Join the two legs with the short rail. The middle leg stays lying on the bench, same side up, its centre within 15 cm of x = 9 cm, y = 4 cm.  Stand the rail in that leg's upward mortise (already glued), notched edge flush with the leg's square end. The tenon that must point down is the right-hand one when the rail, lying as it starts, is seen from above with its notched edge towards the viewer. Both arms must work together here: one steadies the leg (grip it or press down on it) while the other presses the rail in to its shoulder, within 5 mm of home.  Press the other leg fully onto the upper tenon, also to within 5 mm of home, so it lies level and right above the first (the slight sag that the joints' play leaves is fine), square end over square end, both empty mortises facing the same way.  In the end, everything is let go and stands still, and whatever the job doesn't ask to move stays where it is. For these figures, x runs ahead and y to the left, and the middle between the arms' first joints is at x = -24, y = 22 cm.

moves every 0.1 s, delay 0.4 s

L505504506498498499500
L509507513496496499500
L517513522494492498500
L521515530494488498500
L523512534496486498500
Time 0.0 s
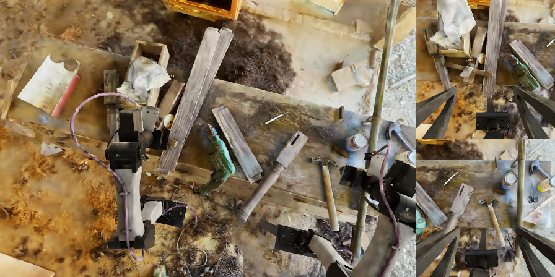C577 R628710269510589544597501476090 L456706306511588547598499478090

L524511534498484498500
L525511533499483499500
L526512531499483499500
L518506525501485499500
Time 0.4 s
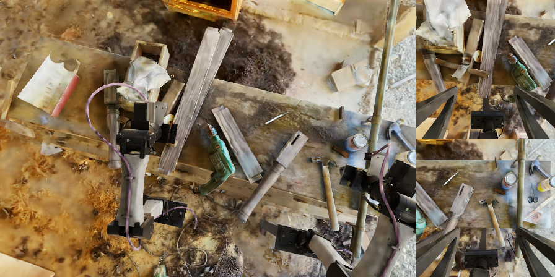C577 R628710269510589544597501476090 L462713311511592538598496482090

L519507523501486500500
L522509522502486500500
L530513524501486501500
L523511520501488501500
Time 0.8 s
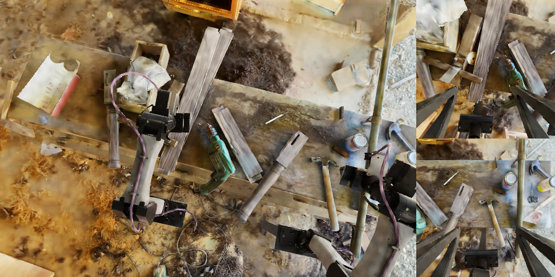C577 R628710269510589544597501476090 L472720319507594532600495493090

L523512518502487501500
L524512517503486501500
L529515518503486502500
L525512516503489502500
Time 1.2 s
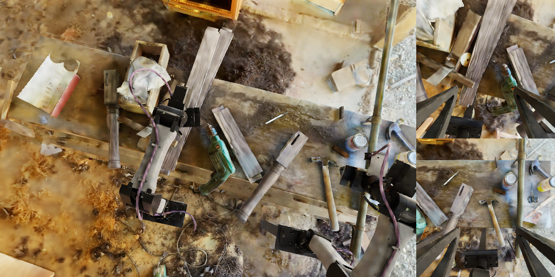C577 R628710269510589544597501476090 L480726324503595530600496503090

L524514514503488502500
L524514512504487502500
L530517513504487502500
L525514510504489502500
